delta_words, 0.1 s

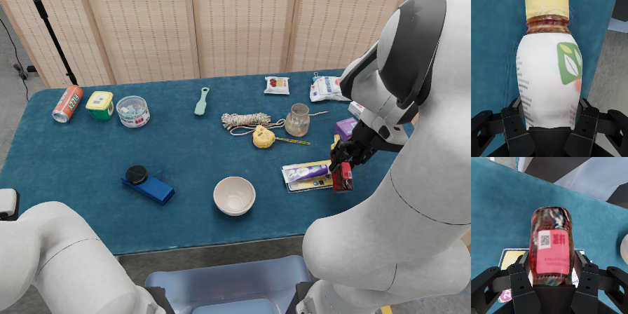R 304 767 561, -38 89 -25, -87 -43 -25, 52. L -594 845 373, 0 100 1, 30 1 -95, 59. Camera 871, 0 79 62, 100 0 0

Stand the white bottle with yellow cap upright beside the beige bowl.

R left 25 up 2 near 6 tipaway 10 ccw 8 tipleft 6 close 40 L down 1 tipaway 0 close 40
